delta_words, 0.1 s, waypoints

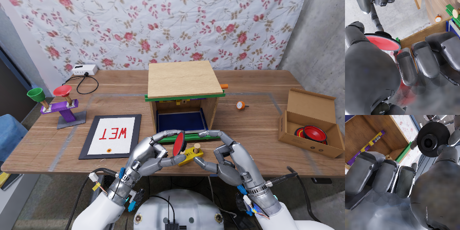R 67 373 222, -95 10 28, -24 29 -93, 53, tips -64 -133 230, -62 -197 232, -20 -142 134, -1 -145 130, 17 -145 120. L 20 380 227, 100 -3 -4, 5 20 98, 69, tips -85 129 217, -87 215 215, -35 150 115, -16 152 116, 7 157 113. Camera 609, -1 74 68, 100 1 0

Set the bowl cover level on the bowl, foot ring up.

R left 19 down 3 away 1 tipaway 0 open 2t500499500i500501500 L left 1 up 1 close 43t500500500
